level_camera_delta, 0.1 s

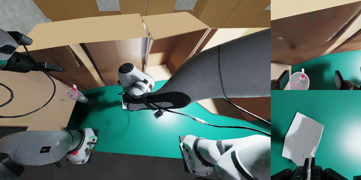R -47 599 230, 0 100 -1, 93 1 36, 8. L -441 316 289, 4 88 48, 100 -1 -6, 89. Camera 708, -2 89 46, 100 2 0

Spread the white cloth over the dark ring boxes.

R591490461501491499492 L500500500500500500501
